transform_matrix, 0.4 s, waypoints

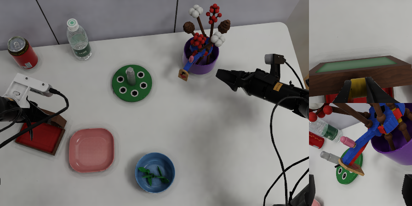R 400 -249 158, 61 70 -36, 25 -61 -76, 85. L 369 292 129, 30 -14 -94, -42 -91 0, 14. Camera 17 -1 1018, 35 -4 -94, -12 -99 0
right matrix: 0.747 0.252 0.615 0.400 -0.374 -0.605 0.703 -0.249 0.549 -0.755 -0.358 0.158; gripper: 0.085
left matrix: 0.856 -0.421 0.302 0.369 -0.395 -0.907 -0.144 0.292 0.334 0.004 -0.942 0.129; gripper: 0.014

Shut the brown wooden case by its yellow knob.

right matrix: 0.748 0.252 0.614 0.400 -0.374 -0.605 0.703 -0.249 0.549 -0.755 -0.358 0.158
left matrix: 0.855 -0.413 0.314 0.306 -0.389 -0.911 -0.140 0.323 0.344 -0.003 -0.939 0.105; gripper: 0.012
